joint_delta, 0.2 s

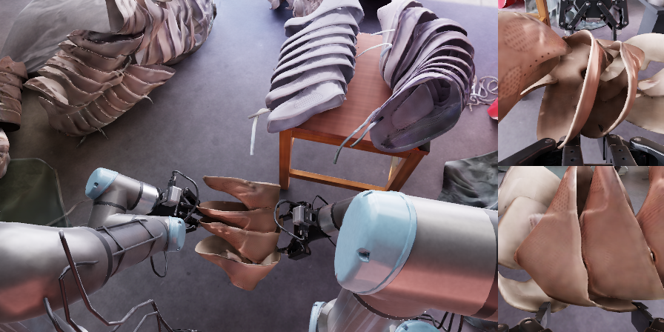R joints 74 -80 156 -158 -49 79, 316 -42 188, 9 66 -75, 99 -14 -1, 88. L joints 81 -75 140 -157 -133 -91, 366 164 223, -9 -68 -73, -99 14 0, 23. Camera 5 -4 1206, 47 3 -88, -6 -100 -7

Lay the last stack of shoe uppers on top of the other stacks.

R495206466818503492499 L493315488694498493499
